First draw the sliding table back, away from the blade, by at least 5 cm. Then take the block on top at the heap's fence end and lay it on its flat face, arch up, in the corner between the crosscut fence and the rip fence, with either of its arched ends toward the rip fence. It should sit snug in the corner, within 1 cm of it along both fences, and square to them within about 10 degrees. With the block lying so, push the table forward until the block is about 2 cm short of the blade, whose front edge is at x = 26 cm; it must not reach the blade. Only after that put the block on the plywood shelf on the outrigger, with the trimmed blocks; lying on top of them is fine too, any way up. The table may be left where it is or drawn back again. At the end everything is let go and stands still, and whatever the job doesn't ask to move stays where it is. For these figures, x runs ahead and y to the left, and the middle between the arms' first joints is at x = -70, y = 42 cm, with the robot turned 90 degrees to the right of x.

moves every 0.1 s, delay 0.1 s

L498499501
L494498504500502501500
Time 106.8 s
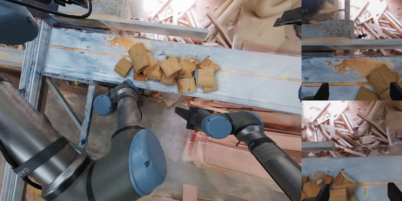C585 R599589310507589545599501483088 L422589340509589544598499482087

L487496509499503503500
L479494515499506504500
L471492520498507505500
L463491525498509506500
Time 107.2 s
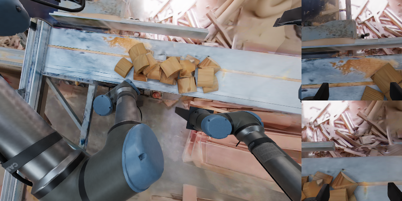C585 R599589310507589545599501483088 L417587344508590543597502477087

L457491528498511507500
L449493531498513508500
L441494534497514509500
L434497536496515509500
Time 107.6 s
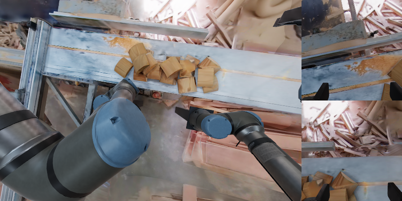C585 R599589310507589545599501483088 L401585354506592539593510463087

L427500537495516509500
L421506537495518509500
L415511536495519509500
L410517534495519509500
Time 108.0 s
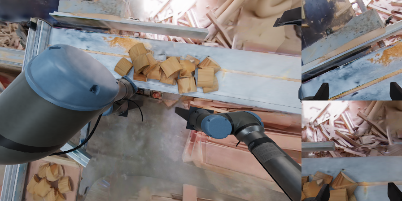C585 R599589310507589545599501483088 L375585367503595533581517444087

L405523532494520509500
L403529528493521508500
L400535524493521507500
L400541519493521506500
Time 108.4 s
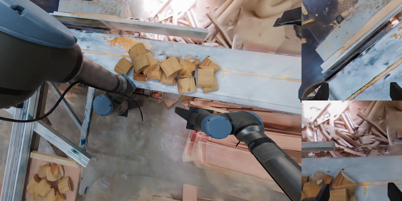C585 R599589310507589545599501483088 L341594378500597525562519424087

L400547514493521506500
L402552509493522505500
L405557503493521504500
L409559498494521504500
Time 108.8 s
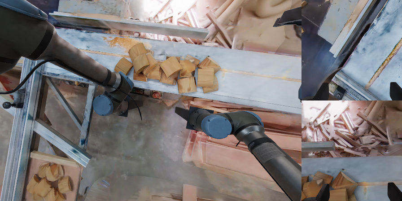C585 R599589310507589545599501483088 L305611383499599516538515409087

L414563493494520503500
L419562489494520502500
L426563486494518501500
L434561483494517501500
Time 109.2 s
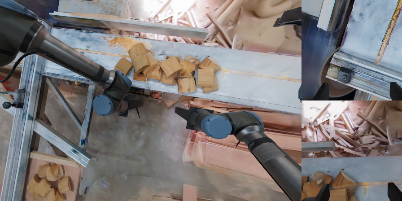C585 R599589310507589545599501483088 L275633380499600509513509401087

L442559482495516501500
L449554481496515500500
L457548482497513500500
L464542484497510500500
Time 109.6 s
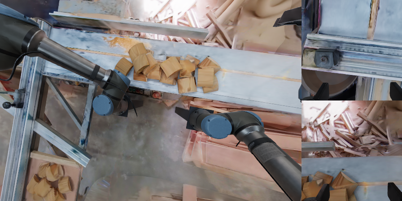C585 R599589310507589545599501483088 L254654374500600503493503400087

L472535486497508500500
L480526489498506500500
L488516493499504499500
L494507497
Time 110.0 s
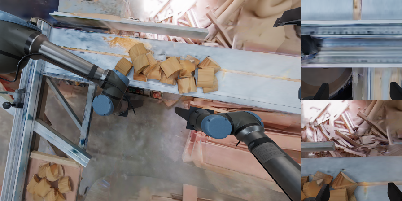C585 R599589310507589545599501483088 L245665369500600500484500401087

L498502499
hold
hold
hold
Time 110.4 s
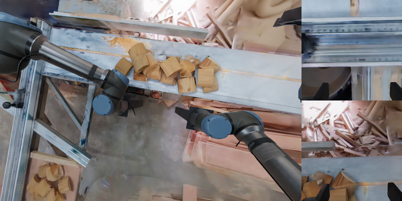C585 R599589310507589545599501483088 L244666368501600500483500402087

hold
L500504500500500501489
L501508501500500501489
L503512501500500500477
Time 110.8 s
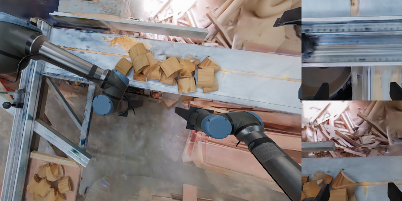C585 R599589310507589545599501483088 L244667368500600500483500402082

L503511502500500500487
L504512501500500500477
L503513502500500500488
L503512501500500500477
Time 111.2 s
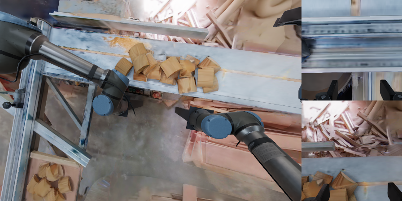C585 R599589310507589545599501483088 L245672369500600500483500402059

L503511502500500500487
L504514501500500500478
L504512502500500500488
L504509501500500500490
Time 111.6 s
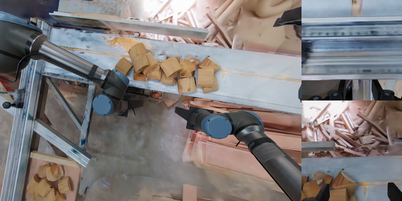C585 R599589310507589545599501483088 L246676369500600500483500401036

L504503501
L504500500
L504498500
L505499500
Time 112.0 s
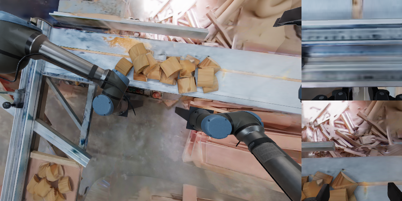C585 R599589310507589545599501483088 L247677369500600500483500401031

L505499501
L506500500
L508500500
L509500500
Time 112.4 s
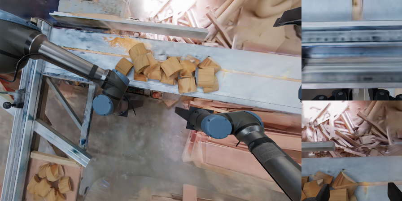C585 R599589310507589545599501483088 L248677369500600500483500401031

L510500500
L512500499
L513500499
L515500498
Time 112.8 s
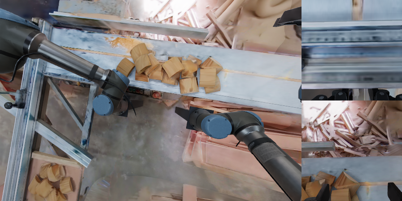C585 R599589310507589545599501483088 L251677368499600500483500401031

L516500499
L515499499
L515499499
L514499498
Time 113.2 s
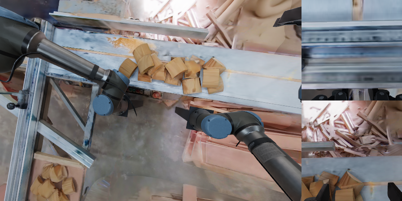C585 R599589310507589545599501483088 L256677367500600500483500401031

L514499498
L513500499
L511500499
L509500500
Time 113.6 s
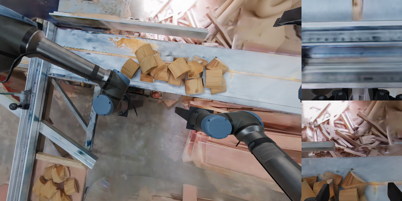C585 R599589310507589545599501483088 L261677367500600500483500401031

L507499499
L505499500
L503499500
L498487501
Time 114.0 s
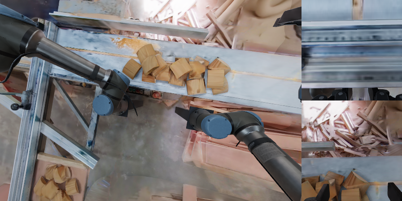C585 R599589310507589545599501483088 L263677366500600500483500401031

L494475502
L499457501
L507448499
L518445496
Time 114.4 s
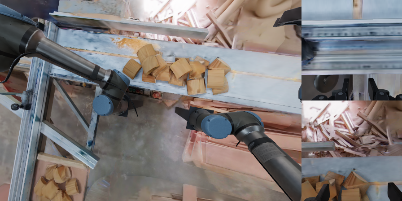C585 R599589310507589545599501483088 L263668366500600500483500401031

L522448497
L521461497
L516471498
L508486499
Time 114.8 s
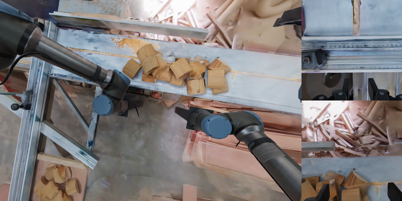C585 R599589310507589545599501483088 L269651365500600500483500401031

L504493500
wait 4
L505500503
L518501514499502499500
L540502529497505498500
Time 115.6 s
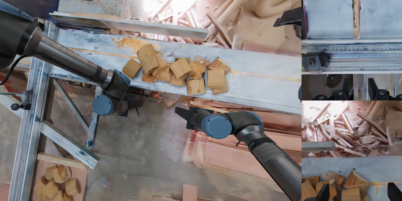C585 R599589310507589545599501483088 L272648366500600500483500402031

L564503544495508497500
L586503553494510497500
L607504557493511496500
L626504557492513496500
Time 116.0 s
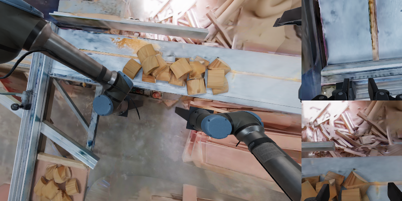C585 R599589310507589545599501483088 L296649382503600494473495404031

L644503553490515497500
L597502532494511499500
L605502524493512499500
L623502517491514499500
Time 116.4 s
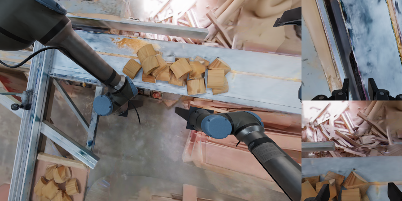C585 R599589310507589545599501483088 L338650398505599484458487410031

L611502515492512500500
L612500504492513501500
L627500492491515502500
L615500492491514502500
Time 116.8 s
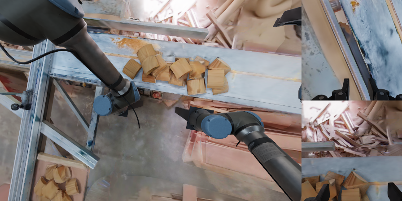C585 R599589310507589545599501483088 L379651402501596473444478420031

L610500480492514503500
L617499467491516505500
L605500470492514504500
L596498462493514505500
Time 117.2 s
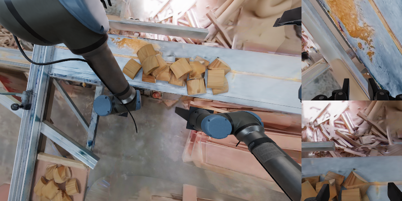C585 R599589310507589545599501483088 L424650395490592463431467436031

L598498450493516506500
L589498454494515505500
L576497450495513506500
L574496441495514507500
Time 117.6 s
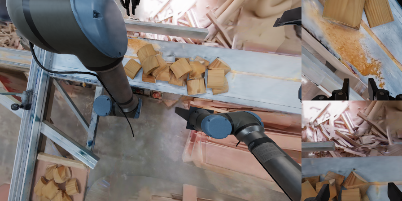C585 R599589310507589545599501483088 L456649380478588459423458451031

L595495418494520510500
L577494421495519509500
L561495426496516509500
L548495434497514508500
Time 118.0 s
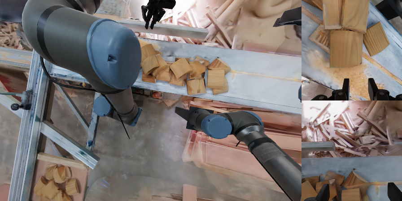C585 R599589310507589545599501483088 L485647354460582460420447472031

L535497446499511507500
L524497460499509504500
L513498476500505503500
L505499489
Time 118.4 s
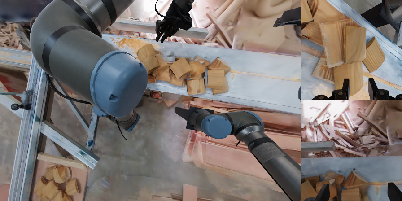C585 R599589310507589545599501483088 L497646335448578465421441484031

L501501497
hold
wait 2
L499507498498500504500
L496522494494501513500
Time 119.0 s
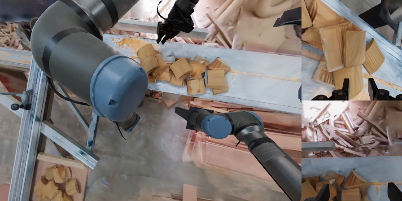C585 R599589310507589545599501483088 L498646334447577465422439484031

L494539488489504525500
L493548486488506532500
L494545487489508531500
L496532492493506522500
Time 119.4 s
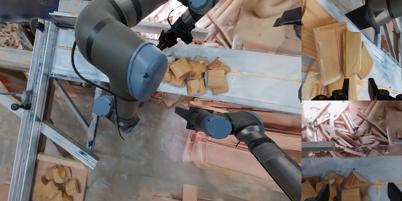C585 R599589310507589545599501483088 L496659330425554460443418497031

L498516496496504511500
L500504500499501503500
hold
hold
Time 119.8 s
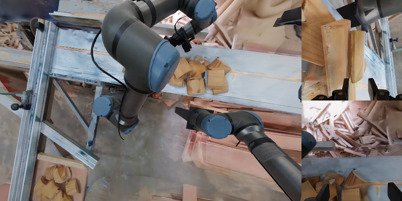C585 R599589310507589545599501483088 L495665328417540462455411503031

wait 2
L496502498
L493504496499501500500
L489505494
L489504495
L490503496
L492503497
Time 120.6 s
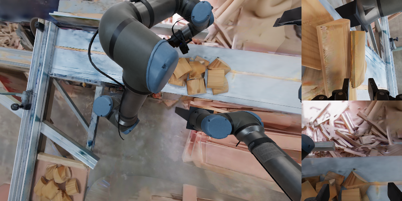C585 R599589310507589545599501483088 L492666326417540462455411504031

L493502498
L493502497
L493502497
L493502497
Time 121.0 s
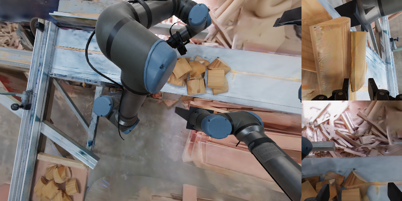C585 R599589310507589545599501483088 L490668325417540462455411504031

L493500498
L493499498
L493498499
L493498499
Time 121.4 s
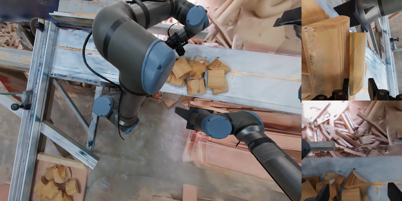C585 R599589310507589545599501483088 L487668324417540462455411504031

L494497499
L495496499
L497497500500500500469
L498499500500500500469
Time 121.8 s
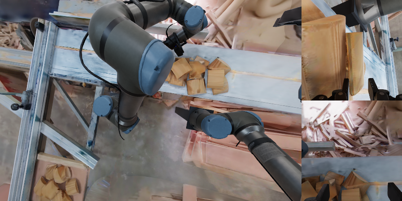C585 R599589310507589545599501483088 L485667324417540462455411504031

L499500500500500500469
L499500500500500500484
L500499500500500500493
L500499500500500500493
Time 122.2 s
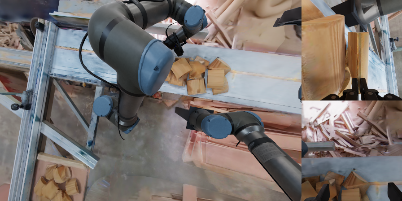C585 R599589310507589545599501483088 L485667324417540462455411504007

L500499500500500500493
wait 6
L496492500
L492484501
L488474501
L488469501
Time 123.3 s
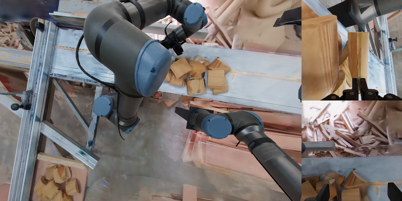C585 R599589310507589545599501483088 L483663324417540462455411504007

L482460504501501498493
L478454508502502496493
L469454515505503491493
L465459519506504488493
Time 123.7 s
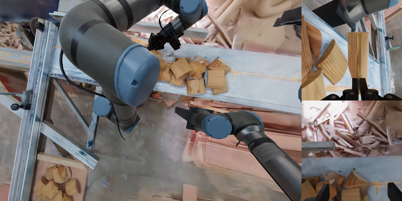C585 R599589310507589545599501483088 L477649326418544464452412503007

L460462522507505485493
L461462522507506485493
L461462522508506485493
L461462523508505485493
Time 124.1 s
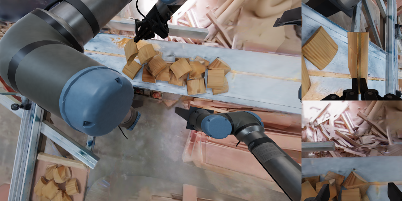C585 R599589310507589545599501483088 L463634334425561474437422500007

L461462523507505485493
L461462523507505485493
L461462522507506485493
L461462522508505485493
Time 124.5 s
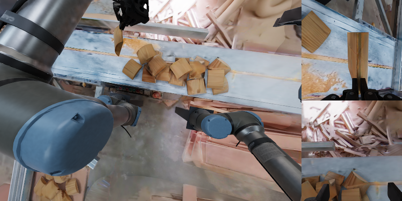C585 R599589310507589545599501483088 L449620342437576485424436497007

L464464521507505486493
L466467520507504487493
L474475515505504490493
L480480512504503492493
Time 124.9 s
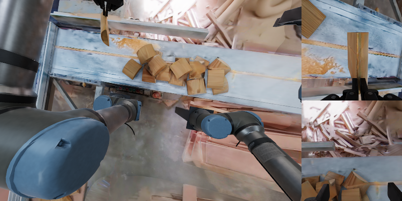C585 R599589310507589545599501483088 L436607349450586495414450497007

L491490506502502496493
L496495504
L501500501
hold
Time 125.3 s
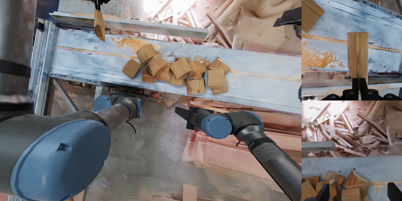C585 R599589310507589545599501483088 L432604351454589499411454498007

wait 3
L499502502
L495504508
L490508517501501500493
L483512527502502501493
L477515535503503501493
L470519541503504502493
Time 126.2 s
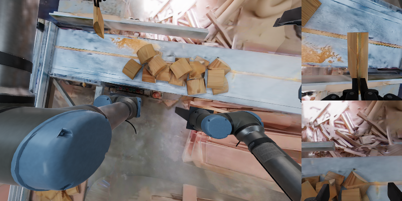C585 R599589310507589545599501483088 L428606358454589501411454498007

L464522545503504503493
L457525547504505504493
L450527548504505504493
L443529547504505505493
